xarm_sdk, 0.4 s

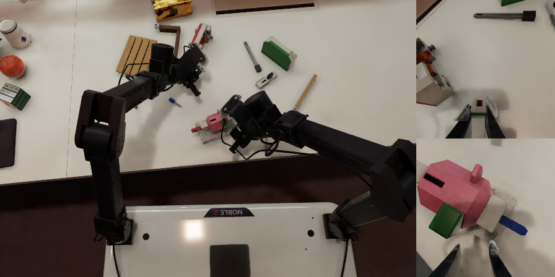R 282 -33 58, 29 44 -85, 76 -65 -8, 27. L 498 78 44, 50 -61 -62, -84 -53 -15, 15. Camera -36 55 902, 33 0 -95, -3 -100 -1
right.set_servo_cartesian([281.7, -33.3, 57.6, -174.9, -31.2, 47.0])
right.set_gripper_position(259)
left.set_servo_cartesian([497.6, 77.8, 44.2, -166.1, -50.6, -68.5])
left.set_gripper_position(149)

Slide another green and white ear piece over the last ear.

right.set_servo_cartesian([292.5, -44.4, 46.4, -166.8, -38.2, 60.0])
right.set_gripper_position(273)
left.set_servo_cartesian([478.2, 57.4, 52.1, -155.7, -35.3, -85.0])
left.set_gripper_position(0)
